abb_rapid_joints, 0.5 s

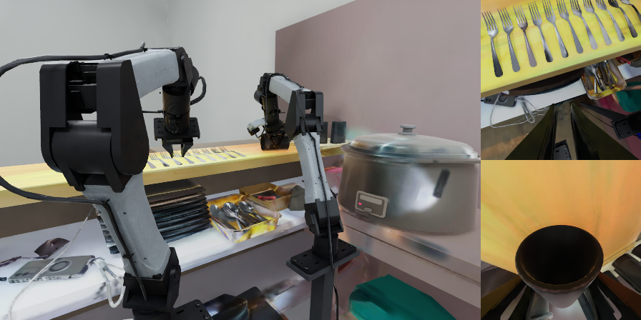R joints -14 115 135 -94 15 -81, 384 -373 272, 21 -32 -93, 87 -38 33, 68. L joints -40 66 83 -72 -14 -19, 231 91 292, 59 -17 -79, -28 -96 0, 24. Camera -401 311 400, 82 -54 -20, -55 -83 0
T_ROB_R: MoveAbsJ [-14.0,114.9,135.3,-93.6,15.0,-81.0], vmax, fine, tool0;
T_ROB_R: g_MoveTo 67.8;
T_ROB_L: MoveAbsJ [-39.9,66.3,82.8,-71.6,-14.3,-19.4], vmax, fine, tool0;
T_ROB_L: g_MoveTo 24.1;

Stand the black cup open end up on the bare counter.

T_ROB_R: MoveAbsJ [-18.1,112.5,138.1,-92.0,7.1,-75.1], vmax, fine, tool0;
T_ROB_R: g_MoveTo 26.4;
T_ROB_L: g_MoveTo 24.8;
